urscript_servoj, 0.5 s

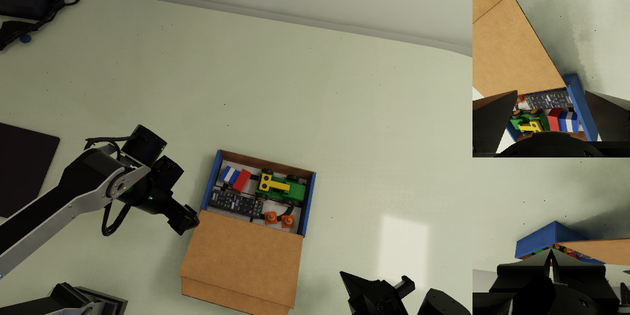R joints -2 41 18 -31 -31 -35, 196 -208 117, 51 49 -71, -69 72 0, 0. L joints -17 86 58 -55 25 4, 238 140 137, -2 -44 -90, 39 82 -41, 80. Camera 155 0 771, 34 9 -94, 24 -97 -1
servoj([-0.0351, 0.7146, 0.3117, -0.5478, -0.5396, -0.6173]) # right
rq_move(255) # right
servoj([-0.2948, 1.4989, 1.0189, -0.9628, 0.4399, 0.0728]) # left
rq_move(24) # left

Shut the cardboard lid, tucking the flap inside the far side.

servoj([-0.2822, 1.2785, 0.8490, -0.9655, 0.4516, 0.4483]) # left
rq_move(7) # left
